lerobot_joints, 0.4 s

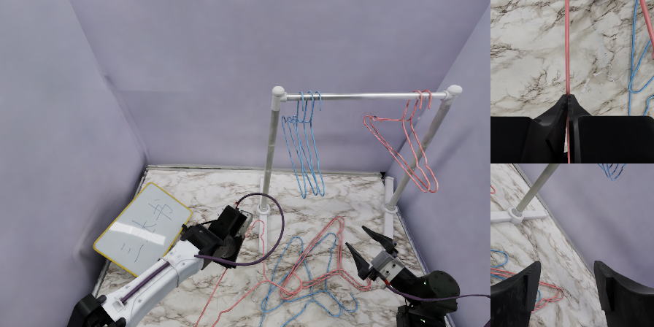R joints -14 46 20 34 -55 -38, 298 -245 253, 75 66 7, 44 -57 69, 62. L joints -36 86 71 -46 -2 -12, 275 108 141, 39 -24 -89, -41 -91 7, 3. Camera -47 62 896, 69 1 -72, 3 -100 1
{"right_j1.pos": -13.8, "right_j2.pos": 46.1, "right_j3.pos": 19.8, "right_j4.pos": 33.9, "right_j5.pos": -54.9, "right_j6.pos": -37.8, "right_grip.pos": 69, "left_j1.pos": -35.6, "left_j2.pos": 86.4, "left_j3.pos": 70.5, "left_j4.pos": -46.5, "left_j5.pos": -1.7, "left_j6.pos": -12.5, "left_grip.pos": 4}

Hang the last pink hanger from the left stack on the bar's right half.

{"right_j1.pos": -3.6, "right_j2.pos": 47.6, "right_j3.pos": 14.7, "right_j4.pos": 32.9, "right_j5.pos": -53.5, "right_j6.pos": -60.6, "right_grip.pos": 70, "left_j1.pos": -29.4, "left_j2.pos": 85.8, "left_j3.pos": 72.5, "left_j4.pos": -45.6, "left_j5.pos": 17.2, "left_j6.pos": 12.7, "left_grip.pos": 0}
